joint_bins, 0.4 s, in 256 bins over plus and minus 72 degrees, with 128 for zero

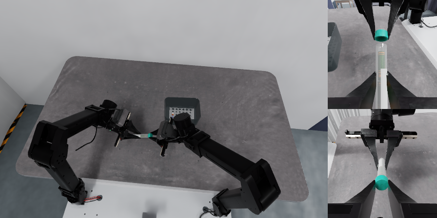R joints 38 82 47 -4 -33 -26, 248 10 149, 17 84 -52, 98 -19 2, 20. L joints -14 99 58 -39 65 81, 261 75 115, -16 -90 -41, -98 18 -1, 16. Camera -113 -47 942, 54 2 -84, 7 -100 3

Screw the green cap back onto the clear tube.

130 132 129 130 129 129 0 128 128 128 128 128 128 0
